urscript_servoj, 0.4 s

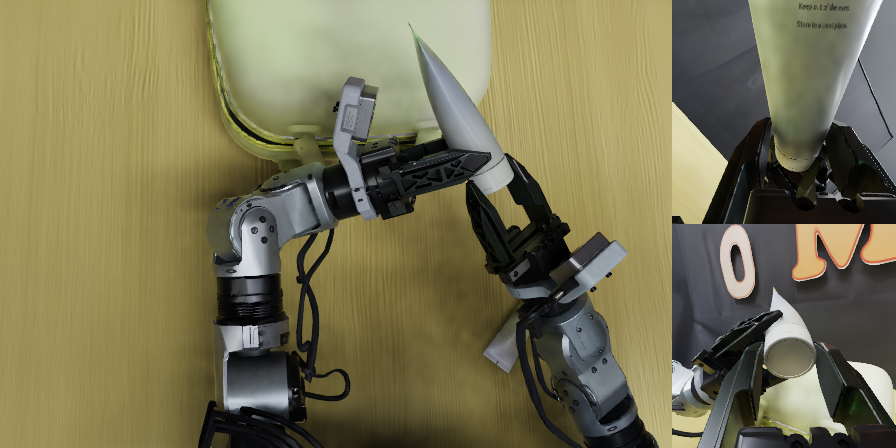R joints -25 -27 16 -21 38 -5 8, 332 -47 258, 73 56 39, 64 -76 -10, 36. L joints -64 9 19 33 -57 68 -51, 351 -31 266, 18 -86 48, -56 31 77, 40. Camera 148 200 841, 23 -18 -96, -1 -98 19
servoj([-0.4445, -0.4698, 0.2838, -0.3640, 0.6639, -0.0893, 0.1416]) # right
rq_move(142) # right
servoj([-1.1236, 0.1543, 0.3243, 0.5690, -0.9949, 1.1934, -0.8889]) # left
rq_move(130) # left

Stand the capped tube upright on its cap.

servoj([-0.4465, -0.4482, 0.2685, -0.3699, 0.8138, -0.0416, 0.1525]) # right
rq_move(255) # right
servoj([-1.1225, 0.1544, 0.3226, 0.5676, -0.9945, 1.1914, -0.8829]) # left
rq_move(255) # left
